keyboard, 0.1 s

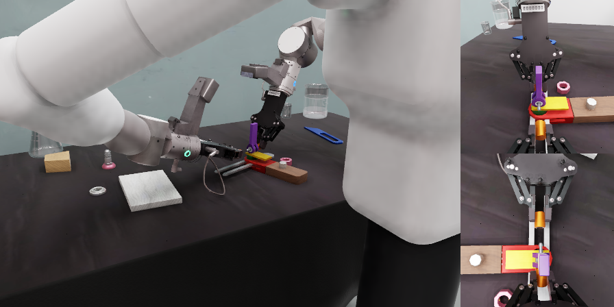R 73 315 951, -35 87 -36, -72 1 70, 15. L 15 317 890, 66 34 67, 71 0 -70, 15. Camera 366, 0 34 94, 100 0 0

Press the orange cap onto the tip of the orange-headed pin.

R> x15 L> d2 w3 x15
